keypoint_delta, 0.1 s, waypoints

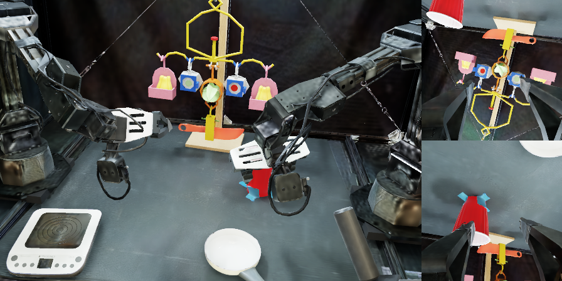R 123 463 703, -1 91 42, -97 10 -23, 54. L -103 383 763, 53 47 70, -85 28 45, 54. Camera 618, 2 47 88, 100 -4 0

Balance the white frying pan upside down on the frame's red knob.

R492517437491518463505514445 L493512436523501492521484480
